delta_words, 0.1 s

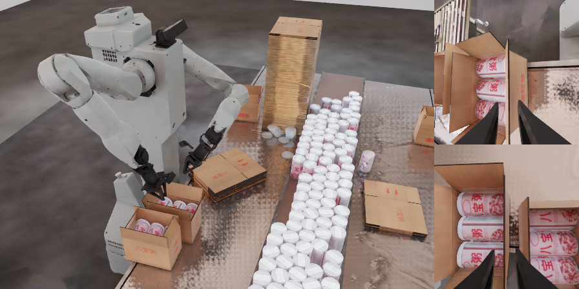R -224 1092 1214, 42 91 -7, -30 7 -95, 24. L -142 1106 1400, -61 73 -29, 26 53 81, 23. Camera 1353, 0 56 83, 100 0 0

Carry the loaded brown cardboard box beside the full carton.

done
